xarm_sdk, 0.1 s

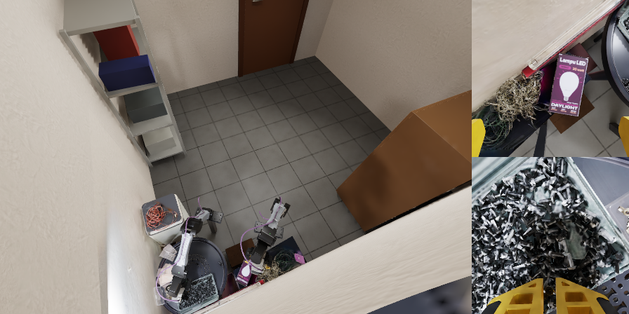R 498 -220 57, 35 11 -93, 4 -99 -10, 5. L 281 172 297, 46 0 -89, -1 -100 0, 93. Camera 448 92 1635, -52 -13 -85, -24 97 0
right.set_servo_cartesian([497.7, -220.0, 57.1, -173.7, -20.6, 0.3])
right.set_gripper_position(43)
left.set_servo_cartesian([280.6, 172.2, 297.3, -179.8, -27.5, -0.8])
left.set_gripper_position(850)

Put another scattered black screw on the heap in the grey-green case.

right.set_servo_cartesian([519.1, -218.7, 51.7, -170.2, -25.9, -1.0])
right.set_gripper_position(0)
left.set_servo_cartesian([280.5, 172.2, 297.4, -179.8, -27.5, -0.8])
